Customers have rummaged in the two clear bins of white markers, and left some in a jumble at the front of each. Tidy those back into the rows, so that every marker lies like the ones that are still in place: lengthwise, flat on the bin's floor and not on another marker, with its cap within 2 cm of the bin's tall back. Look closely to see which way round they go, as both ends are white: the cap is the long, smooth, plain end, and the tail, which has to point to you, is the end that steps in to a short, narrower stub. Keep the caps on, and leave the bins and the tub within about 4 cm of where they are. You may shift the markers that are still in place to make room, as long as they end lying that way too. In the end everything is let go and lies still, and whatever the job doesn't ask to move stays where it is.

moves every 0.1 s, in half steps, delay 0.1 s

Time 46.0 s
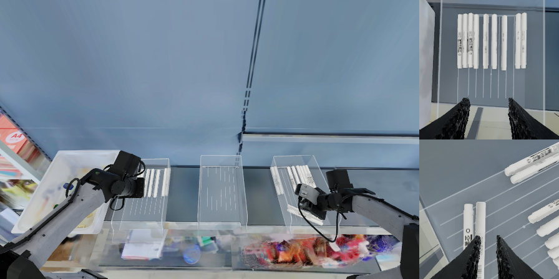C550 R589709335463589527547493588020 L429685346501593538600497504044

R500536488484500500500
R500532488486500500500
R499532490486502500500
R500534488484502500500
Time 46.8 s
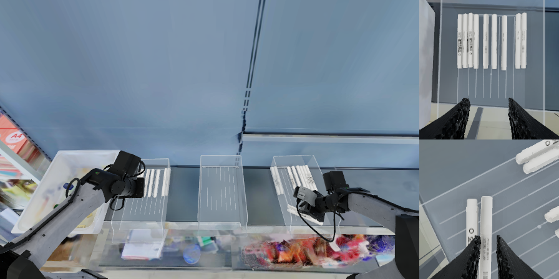C550 R589714333463590521547499588020 L429685346501593538600497504044

R499518494492502501500
R499518494492502501500
R501514494492502501500
R500508498
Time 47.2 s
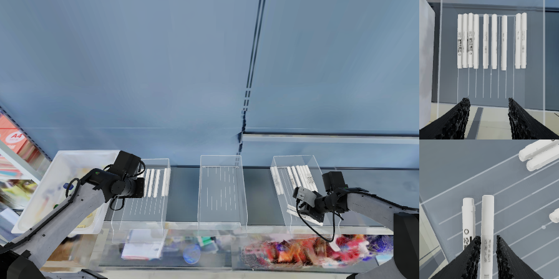C550 R589715333463591519547501588020 L429685346501593538600497504044

hold
hold
hold
hold
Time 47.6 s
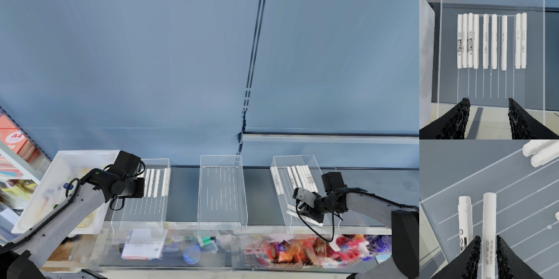C550 R589716332462591517547503588020 L429685346501593538600497504044

hold
hold
R500496502
R500496502
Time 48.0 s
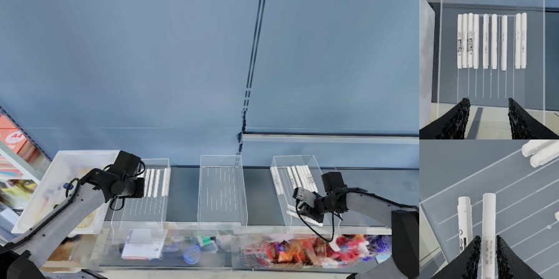C550 R589716333462591517547503588020 L429685346501593538600497504044

hold
hold
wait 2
R500500498500498500488
R500500498500498500488
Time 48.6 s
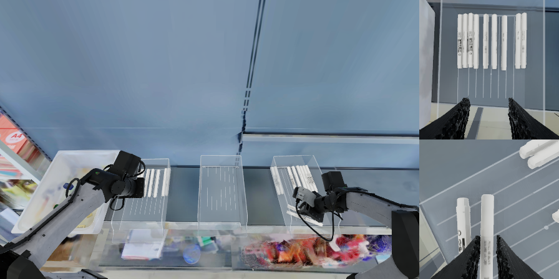C550 R589716333462591518547502588017 L429685346501593538600497504044

R500500500500498498494
R500500498500498498495
R500500498500500498495
hold
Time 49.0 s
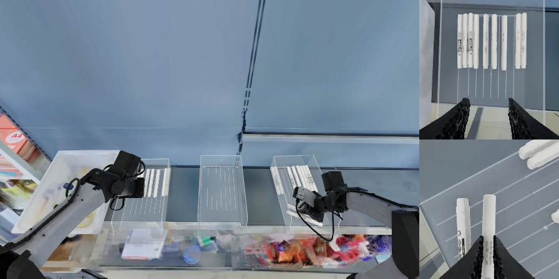C550 R589716333462591518547502588012 L429685346501593538600497504044

R501472508510500499490
R502444518522500499490
R500434528518512498490
R499434536513526496490
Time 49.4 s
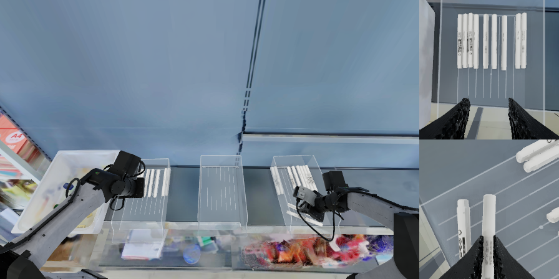C550 R589713334462590521548499588012 L429685346501593538600497504044

R498450546503538496490
R499462550497546495490
R500470559495550495490
R503478563493552495490
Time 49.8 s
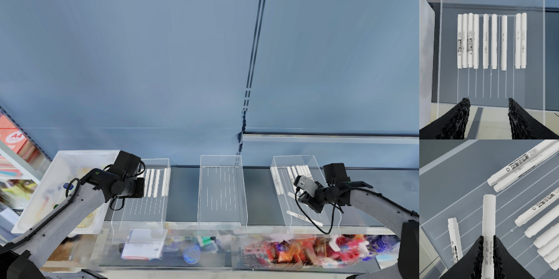C550 R587704341466589530560497580012 L429685346501593538600497504044

R503494565493554495490
R505502563493554495490
R505504565494554497490
R504504571496556497490
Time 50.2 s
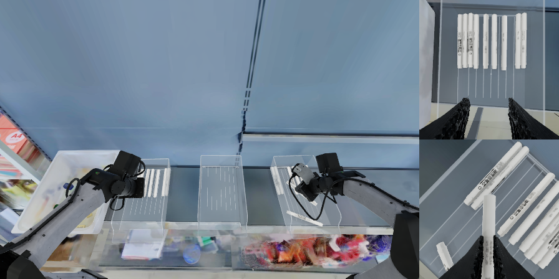C550 R585702351473590533576500565012 L429685346501593538600497504044

R504508573500556498490
R504510575503556496490
R503514577505554497490
R503514579508552497490
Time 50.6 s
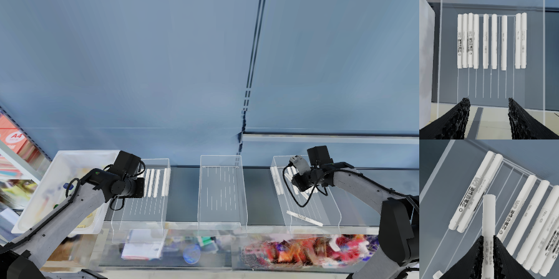C550 R583703360480592534589503545012 L429685346501593538600497504044

R505508565510542497490
R506508557512536498490
R505506555514532498490
R502506557516530498490
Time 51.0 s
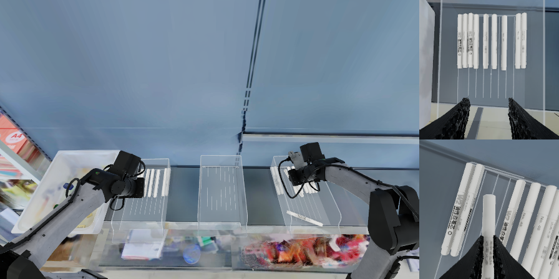C550 R582706366486592535596504528012 L429685346501593538600497504044

R503506555517526496490
R501504551517522496490
R503502549517524496490
R502502547518528498490
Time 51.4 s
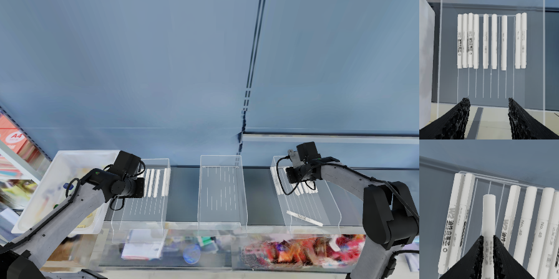C550 R581709369489592537598504518012 L429685346501593538600497504044

R502504545518530498490
R502504543519528497490
R505502539517522496490
R506498533515516496490
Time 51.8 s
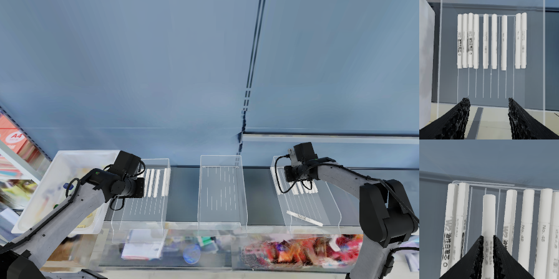C550 R581710372492591540600505507012 L429685346501593538600497504044

R506496531515512496490
R504494531515508494490
R504494529515506494490
R504496529513506494490
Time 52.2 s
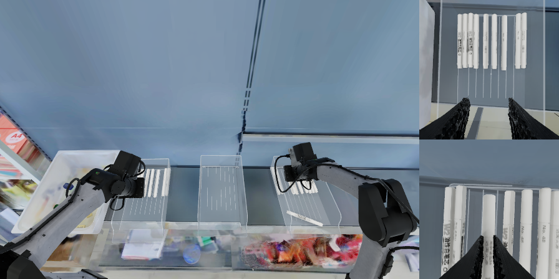C550 R581710373494591541600505504012 L429685346501593538600497504044

R503496525511506495490
R502496518508504497490
R500494512506502499490
R501492508
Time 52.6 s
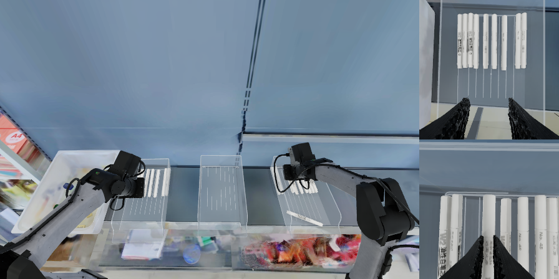C550 R581711375496589545600503502012 L429685346501593538600497504044

R499496504
hold
hold
hold
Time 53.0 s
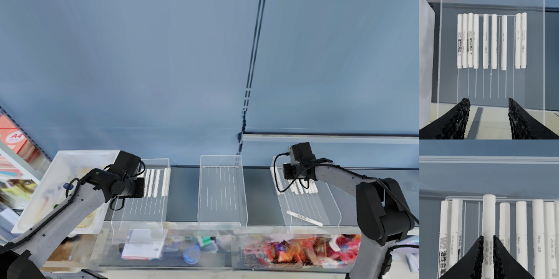C550 R581710376497589546600503502012 L429685346501593538600497504044

R501512496496498499490
R501524494492498499490
R501532492490498497490
R504538488490498497490
R504530488490498497490
R502522488492498499490
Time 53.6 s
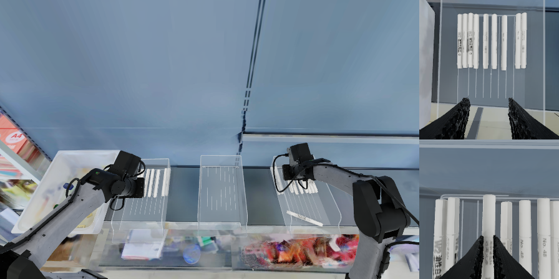C550 R581714376497590544600502502012 L429685346501593538600497504044

R501516490494498499490
R503512492
R501510492496498499514
R501512492496498499508
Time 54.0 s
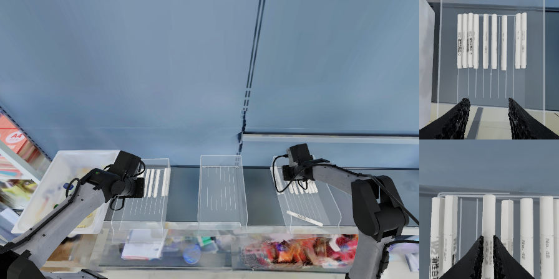C550 R581715376498590543600502502013 L429685346501593538600497504044

R501512492496498499506
R501510492
R501510492
R501508492
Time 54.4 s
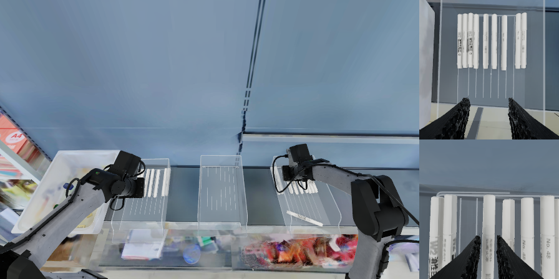C550 R581715376498590543600502502020 L429685346501593538600497504044

R501506492
R500478498504498501500
R499450504510500501500
R513440480501512504500
R524430455493526505500
R530430425487534504500
R531442405483538504500
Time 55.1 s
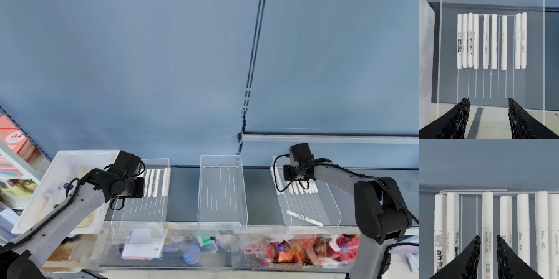C550 R582711374498591542600503498020 L429685346501593538600497504044

R533460393482536502500
R532478383476542499500
R527484381474546498500
R520484410482572512500
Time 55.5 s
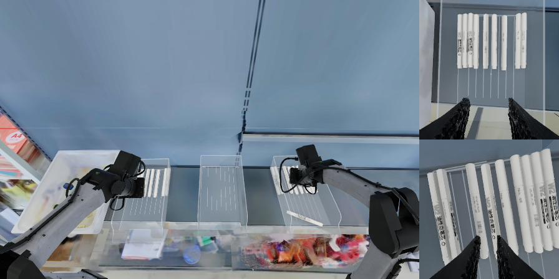C550 R585706361503594534598504479020 L429685346501593538600497504044

R517484438491596523500
R517486462500616530524
R516486470504626533524
R514484472505632535512
